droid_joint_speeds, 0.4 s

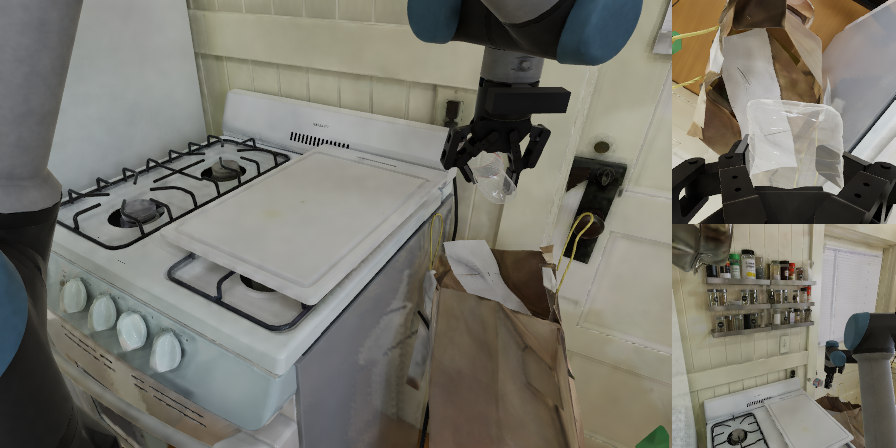R joints -220 -64 97 -123 -90 118, 558 -298 103, 1 0 -100, -37 93 0, 49. Camera -89 -296 394, 80 30 -51, 35 -94 0

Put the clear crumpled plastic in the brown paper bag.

[-0.05, 0.05, -0.02, -0.03, -0.02, 0.20, 0.88]
